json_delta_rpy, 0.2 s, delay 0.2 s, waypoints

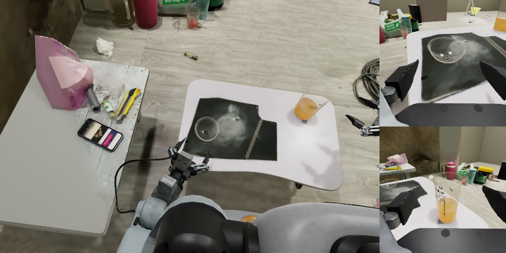R 517 -284 178, 58 81 -6, 81 -58 0, 92. L 360 210 54, 91 -34 -25, -35 -94 0, 92. Camera -34 232 923, 47 1 -88, 12 -99 5

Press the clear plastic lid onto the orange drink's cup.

{"right": {"position": {"x": 0.4, "y": -0.8, "z": -0.6}, "rotation": {"roll": 0.0, "pitch": 0.1, "yaw": 0.0}}, "left": {"position": {"x": 9.7, "y": -3.8, "z": -8.1}, "rotation": {"roll": 0.1, "pitch": 0.0, "yaw": 0.0}}}
